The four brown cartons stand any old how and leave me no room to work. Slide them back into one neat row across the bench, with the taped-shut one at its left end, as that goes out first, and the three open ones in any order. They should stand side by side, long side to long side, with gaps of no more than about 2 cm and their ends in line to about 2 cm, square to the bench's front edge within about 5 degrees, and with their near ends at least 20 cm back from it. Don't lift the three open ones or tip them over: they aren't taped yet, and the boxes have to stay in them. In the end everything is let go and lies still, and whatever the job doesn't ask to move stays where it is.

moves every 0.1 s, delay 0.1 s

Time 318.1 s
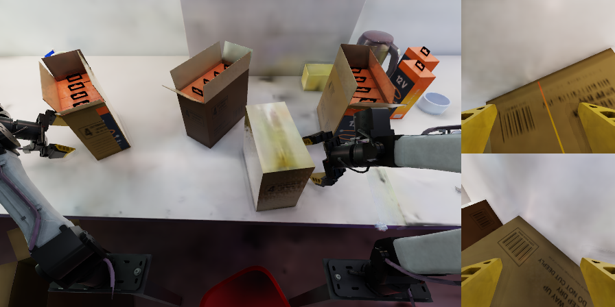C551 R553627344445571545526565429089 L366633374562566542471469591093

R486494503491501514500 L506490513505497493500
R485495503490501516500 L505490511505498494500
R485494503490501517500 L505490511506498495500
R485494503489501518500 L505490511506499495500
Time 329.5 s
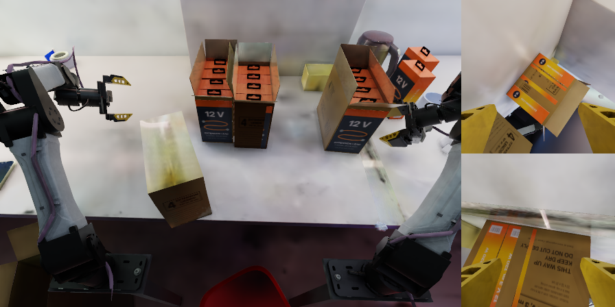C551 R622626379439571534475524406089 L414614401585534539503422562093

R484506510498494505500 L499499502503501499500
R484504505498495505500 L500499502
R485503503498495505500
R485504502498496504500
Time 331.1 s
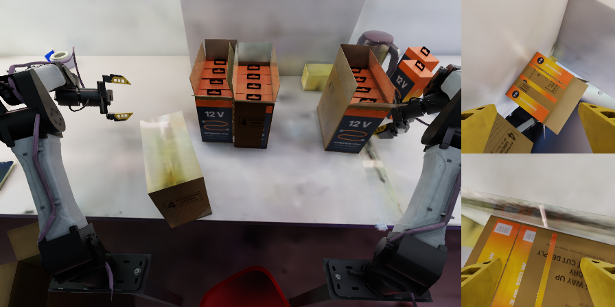C551 R617628389434568531483527405089 L414614402586532539503420559093

R499502497
hold
hold
hold
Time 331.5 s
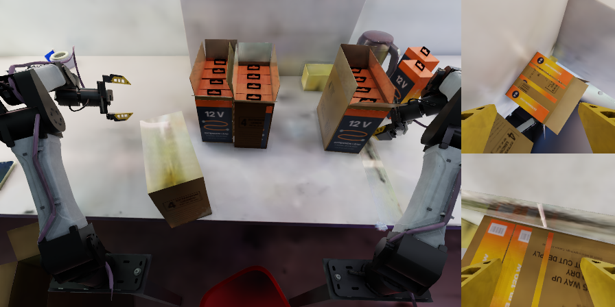C551 R616629388433568530483525405089 L414614402586532539503420559093

R501498501
R501498501
R501498501
R501498501
R501498501
R501498501
hold
R491498502
R481499503
R472495504501499501500
R470484511504498501500
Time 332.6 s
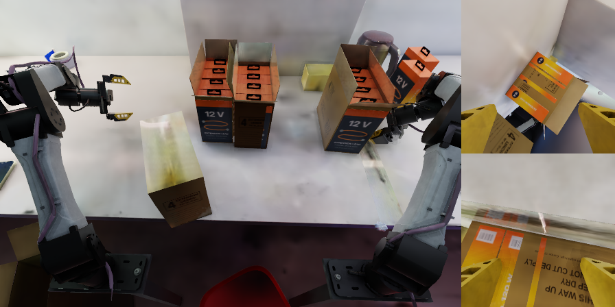C551 R613632386431567527483521404089 L414614402586532539503420560093

R469480514505498502500
R466482512503498505500
R454483513501498506500
R443484515499499506500
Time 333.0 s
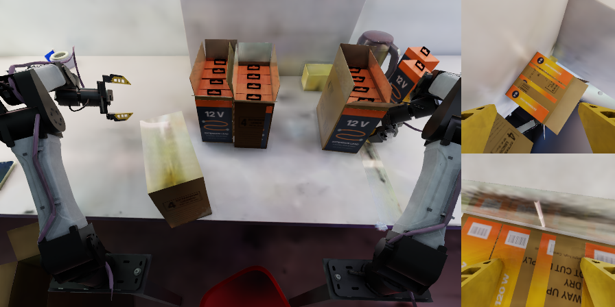C551 R609631387432568528484523404089 L414614402586532539503420560093

R433484517497498506500
R428484518497498506500
R440485515498498506500
R443486513497498506500
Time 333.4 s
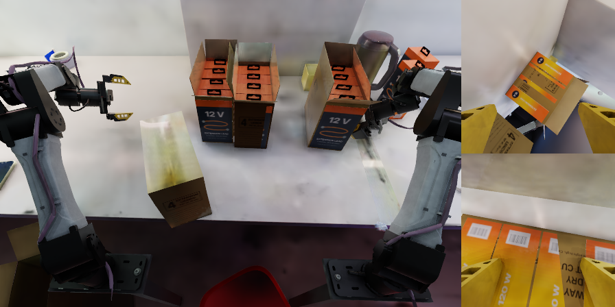C551 R595631391431568525484519403089 L414614402586532539503420560093

R445486513497498505500
R454486511498499505500
R448486512498497504500
R441486512498495505500
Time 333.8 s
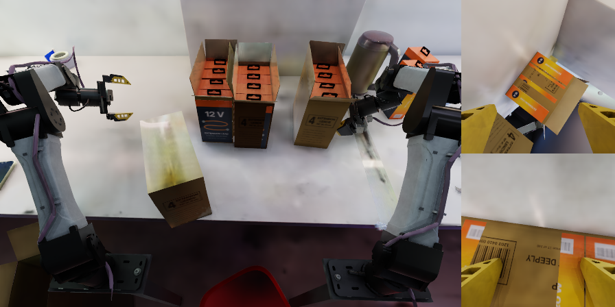C551 R585630394430568522483515403089 L414614402586532539503420560093

R447486510499495504500
R443487511499493504500
R440489512499493505500
R449490511499494505500
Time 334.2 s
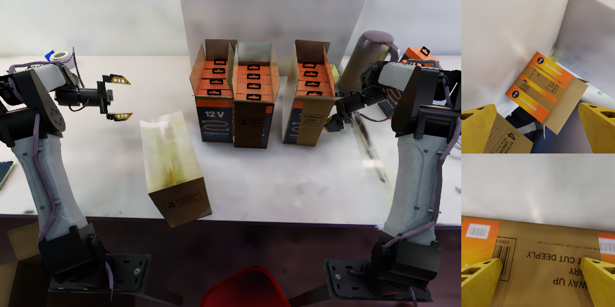C551 R575629396429568519486513402089 L414614402586532539503420560093

R449495508497494505500
R449500506496494506500
R451501505496494505500
R451502503496494505500
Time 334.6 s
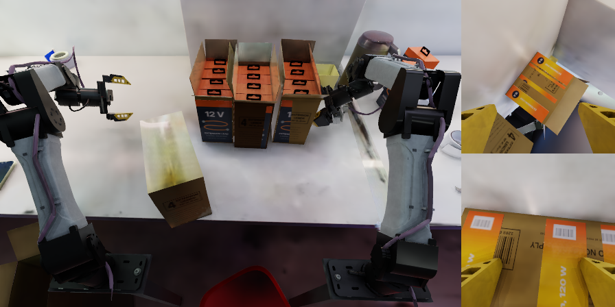C551 R565626400428568516490512401089 L414614402586532539503420560093

R454502500496495505500
R457502498496495506500
R462503497496495506500
R462502497496495506500
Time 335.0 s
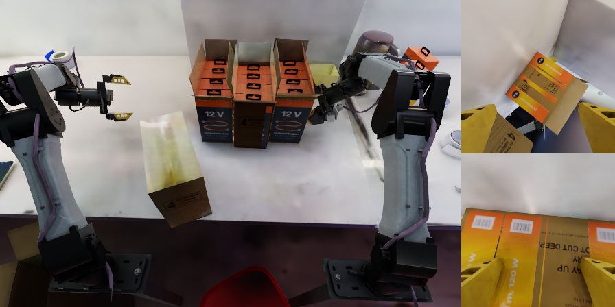C551 R562626401428568514491512401089 L414614402586532539503420560093

R477503498496497504500
R492504499497498502500
R498504499497499501500
R512505500497500499500
